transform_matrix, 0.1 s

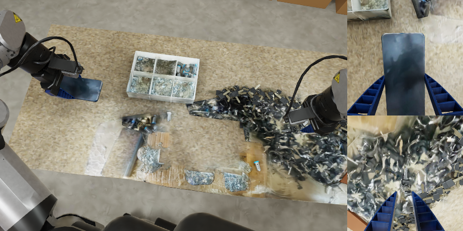R 519 -273 81, 0 0 -100, 87 50 0, 28. L 384 488 104, 6 -34 -94, -99 -17 0, 72. Camera 129 62 845, 34 10 -94, 33 -94 2
right matrix: -0.499 0.867 -0.004 0.519 0.867 0.499 0.002 -0.273 0.003 -0.002 -1.000 0.081; gripper: 0.028
left matrix: 0.159 -0.985 0.062 0.384 -0.925 -0.171 -0.339 0.488 0.345 -0.004 -0.939 0.104; gripper: 0.072

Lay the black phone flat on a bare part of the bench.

right matrix: -0.500 0.866 -0.002 0.519 0.866 0.500 0.003 -0.274 0.003 0.000 -1.000 0.081; gripper: 0.027
left matrix: 0.159 -0.986 0.059 0.383 -0.926 -0.169 -0.339 0.488 0.344 -0.001 -0.939 0.088; gripper: 0.031
